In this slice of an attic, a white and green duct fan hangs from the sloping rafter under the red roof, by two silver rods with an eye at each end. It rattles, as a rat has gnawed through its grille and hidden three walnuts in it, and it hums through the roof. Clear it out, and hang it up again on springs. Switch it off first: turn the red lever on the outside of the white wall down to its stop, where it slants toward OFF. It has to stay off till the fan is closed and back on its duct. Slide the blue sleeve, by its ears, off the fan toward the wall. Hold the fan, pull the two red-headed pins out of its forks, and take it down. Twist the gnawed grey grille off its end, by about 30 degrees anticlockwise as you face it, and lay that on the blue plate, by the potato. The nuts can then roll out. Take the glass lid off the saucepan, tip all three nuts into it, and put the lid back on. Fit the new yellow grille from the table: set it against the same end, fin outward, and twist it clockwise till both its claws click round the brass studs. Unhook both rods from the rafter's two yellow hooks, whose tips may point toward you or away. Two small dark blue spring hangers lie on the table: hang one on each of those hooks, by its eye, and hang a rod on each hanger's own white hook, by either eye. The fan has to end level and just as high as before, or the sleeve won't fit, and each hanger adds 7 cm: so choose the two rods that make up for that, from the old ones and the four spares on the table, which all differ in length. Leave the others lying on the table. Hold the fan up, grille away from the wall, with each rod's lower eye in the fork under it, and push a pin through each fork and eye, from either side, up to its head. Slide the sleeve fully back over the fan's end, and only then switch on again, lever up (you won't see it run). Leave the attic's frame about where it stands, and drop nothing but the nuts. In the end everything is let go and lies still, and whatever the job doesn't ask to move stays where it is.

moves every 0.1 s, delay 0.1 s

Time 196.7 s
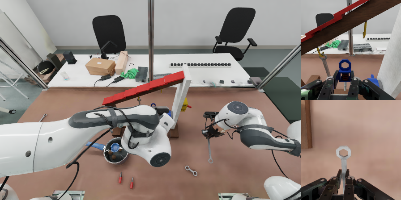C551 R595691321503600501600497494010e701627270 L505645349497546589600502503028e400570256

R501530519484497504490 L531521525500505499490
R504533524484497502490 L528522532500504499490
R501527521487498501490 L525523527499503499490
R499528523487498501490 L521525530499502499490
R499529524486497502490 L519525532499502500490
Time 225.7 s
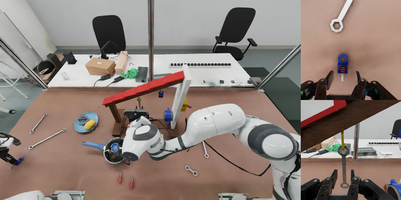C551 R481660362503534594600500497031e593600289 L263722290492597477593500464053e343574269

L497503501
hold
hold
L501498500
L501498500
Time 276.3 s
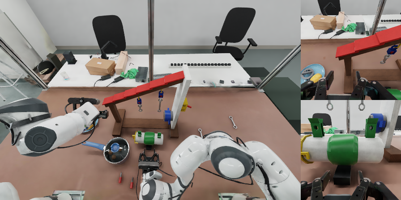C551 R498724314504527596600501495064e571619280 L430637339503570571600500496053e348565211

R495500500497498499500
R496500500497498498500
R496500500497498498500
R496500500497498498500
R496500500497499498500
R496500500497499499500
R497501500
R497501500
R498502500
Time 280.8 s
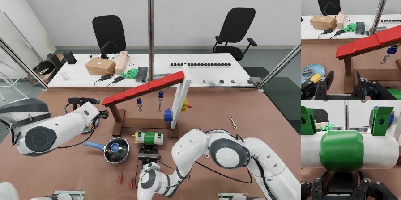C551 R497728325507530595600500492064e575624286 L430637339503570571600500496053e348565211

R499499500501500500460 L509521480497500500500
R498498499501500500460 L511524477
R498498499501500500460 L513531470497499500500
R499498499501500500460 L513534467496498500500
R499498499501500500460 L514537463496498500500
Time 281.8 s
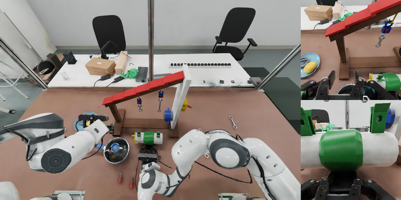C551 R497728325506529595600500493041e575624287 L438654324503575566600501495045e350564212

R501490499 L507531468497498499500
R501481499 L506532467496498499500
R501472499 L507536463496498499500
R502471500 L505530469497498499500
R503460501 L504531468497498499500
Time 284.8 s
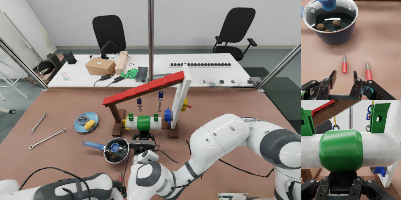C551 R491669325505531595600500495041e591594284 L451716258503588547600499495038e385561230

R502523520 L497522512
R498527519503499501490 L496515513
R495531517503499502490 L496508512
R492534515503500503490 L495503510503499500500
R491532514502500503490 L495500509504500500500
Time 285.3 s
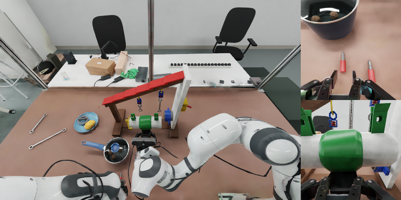C551 R493682333505531595600497496041e590599287 L452723259501589545600500496036e394564238

R491532515502501504490 L495499508504500500500
R490532516502500504490 L494499508504500500500
R491530517503501504490 L494499508504499499500
R491530518503501503490 L494499508504499499500
R491531518503501503490 L494499508504499500500
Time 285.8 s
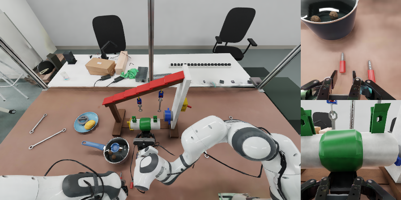C551 R492699338504531595600497497041e587609290 L452724259502589545600500496036e394564239

R490529517503500503490 L494499507503500500500
R491526523503500504490 L494499507503500500500
R491522529503500504490 L494499507503500500500
R492512527503501504490 L494499507503500500500
R493503529503501504490 L494499507503500500500
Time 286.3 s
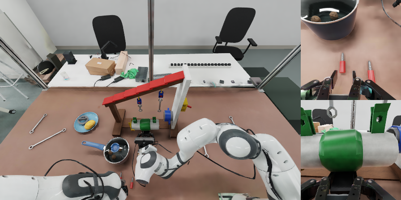C551 R491713345504531595600496497041e584618292 L452724260502589545600500497036e394564239

R493495528503501504490 L494499507503500500500
R492491526503500503490 L494499506
R493488521503500503490 L494500504
R494488518503500502490 L495500502
R495489516 L495500501
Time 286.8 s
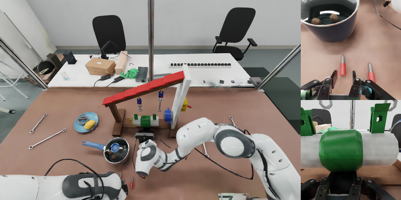C551 R491718355504531595600499496041e584623294 L452723261502588547600500496036e394564239

R495489515 L495500501
R495490514 L495500501
R495489513 L495500501
R495489512 L495500500
R495489513 L496500500
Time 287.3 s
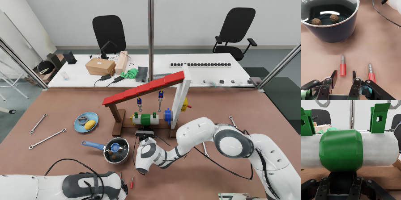C551 R491718359505530595600499495041e584624294 L451723261502588547600500496036e394564239

R496489512 L497500500
R496488510 L498499500
R496488507 L498499500
R496488505 L498499500
R496487504 L498499500
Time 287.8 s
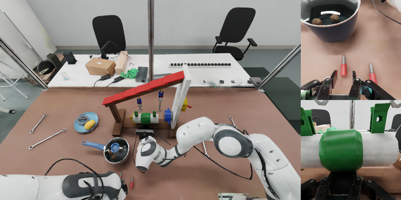C551 R491719361505530595600499495041e584625294 L451723261502588547600500497036e394564239

R496487504 L498499500
R496488504 L498499500
R497489503
R497489502
R497489502
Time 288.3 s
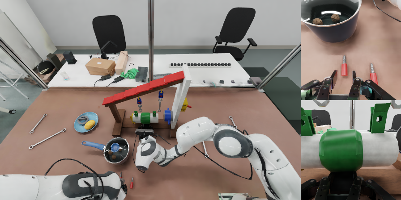C551 R491718362505530595600499495041e584625294 L450724261501588547600500497036e394564239

R497489502
R497489502
R497490502
R498491501
R499492500
R499493499
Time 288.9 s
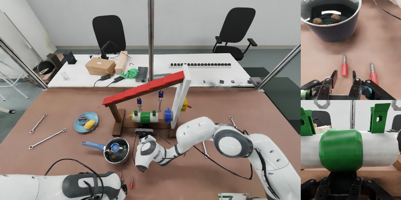C551 R490717363504529595600500496041e584625294 L450724261501588547600500497036e394564239

R499494499
R499494499
R499494499
R499494499
R499494499
R500494499
R500496498
R501498498
R502500497
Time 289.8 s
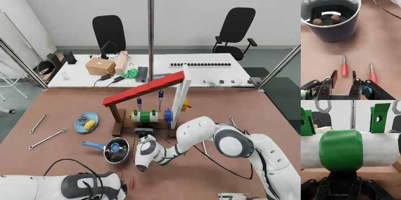C551 R490716363504529596600500496041e584624294 L450723262502588548600500497036e394564239

R502500497
R502500498
R502500498
R502500498
R502500498
R502500498
R502500498
R503500498
R503500498
R503500499
R503500500
R503500500
R503500500
R503500500 L500504501
R503500500 L499508503500499500500
R502500500 L499511504
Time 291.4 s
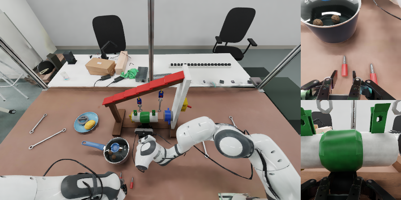C551 R489716362503529596600500497041e584624294 L450723262502588548600500496036e393564239

L498514505
L497516503498498502500
L497518503498497502500
L498519503497497502500
L500519504498498502500
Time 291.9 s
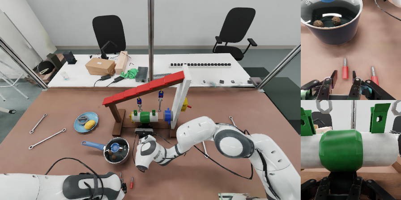C551 R490715363503528596600499497041e584624294 L450724263503587550600499497036e394564240

L502517503497498502500
L503515502497498501500
L504514501498499501500
L504512501
L504512500
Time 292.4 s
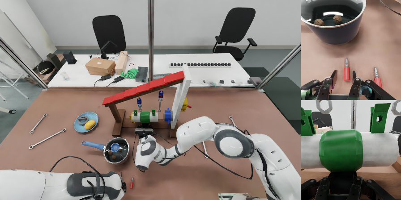C551 R490715363503529596600499497041e584624294 L449726264502587550600499498036e396565241

L504512500498499501500
L504511500498499501500
L504511500498499501500
L504512500498499502500
L504511500498499502500
L504512500497499502500
L504512500497499502500
L504512499497499502500
L504512499497499502500
L504512499497499502500
R501504502499500501490 L504512499497499502500
R502509504499501502490 L503512499497499502500
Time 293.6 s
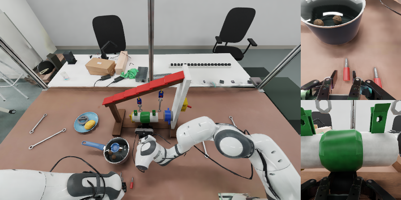C551 R490716362504529596600500496041e584624294 L449726264502587550600499498036e396565242

R504512505499501503490 L503511499498499502500
R506514506499501503490 L501510499
R509513504498500503490 L500507499
R512512502 L500505499
R515509500 L500504499
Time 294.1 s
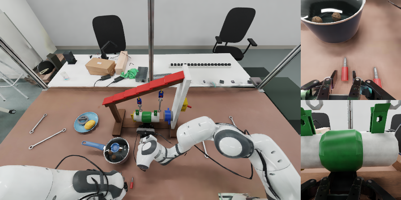C551 R493717364505528596600503494041e584624294 L450728264501588548600500499036e398566244

R518506500 L500503500
R516498501 L499503500
R512490501 L499503499
R506483500 L499503499
R501481499 L499503499
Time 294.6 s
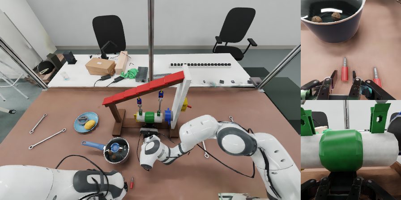C551 R498718364506529596600503493041e587622296 L450728264501588548600500499036e398566244

R499484497 L499503499
R498488496 L499503499
R499491497 L499503499
R499492498 L500503499
R500494498 L501502500
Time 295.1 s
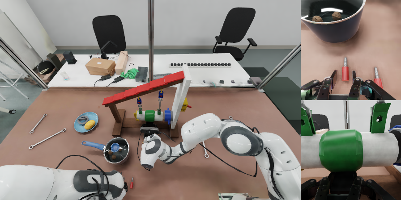C551 R498713364505528596600504494041e588617295 L449728264500588548600500499036e399566244

R500493499497499500490
R499492498497499500490
R499494498497499500490
R499496498497499499490
R499498499497499499490
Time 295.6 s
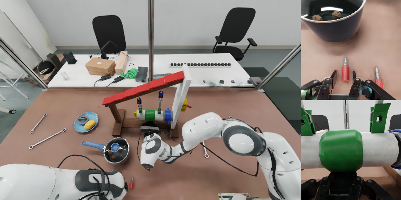C551 R499710364505528596600504494041e589616295 L450729264500588548600500499036e399567245

R499499499497499499490
R499499499497499499490
R498499499497499499490
R498499499497498499490
R498499500
hold
R498499500
R498499499
R498499499
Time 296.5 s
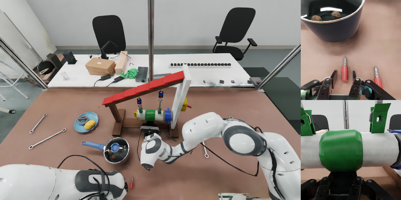C551 R499710364505528596600504494041e589615295 L450729264500588548600500499036e399567245

R498499500
R498499500
R498499500
R497499500
R497499500
R497498500 L500500500500500500464
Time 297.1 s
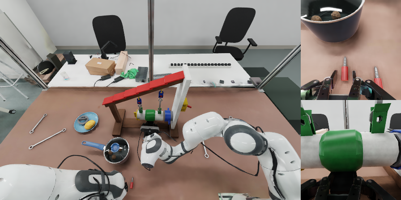C551 R499710364505529596600504494041e590615295 L450729264500588548600500499036e399567245

R497498500 L500500500500500500464
R497498500 L500500500500500500466
R497498500 L500500500500500500483
R497499500 L500500500499500500485
R498499500 L500500500499500500485
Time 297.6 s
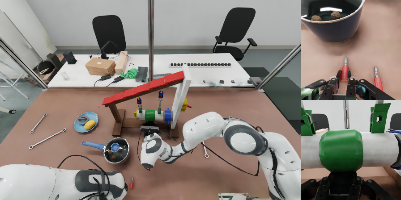C551 R499710364504530595600504494041e590615295 L450729264500588548600501499015e399567244

L500485500500500499485
L501470500
L504456505
L507445509501499497490
L507438512502499495490
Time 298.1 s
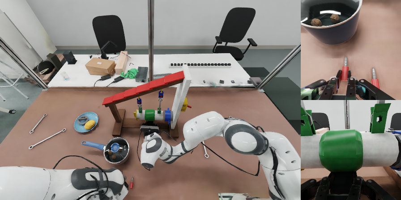C551 R498710363504530595600503495041e591615296 L452725265498588547600503498015e396565242

L501450508502499495490
L499452507502499495490
L498454507502499496490
L501452508501499496490
L501460507501499496490
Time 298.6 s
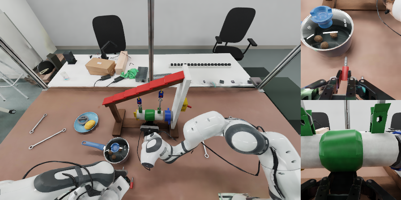C551 R498710363504531595600503495041e591615296 L456708270501588548600500498015e382561230

L503459511502499496490
L504459514502499496490
L506456517502498497490
L505463514501498497490
L510463518501498497490
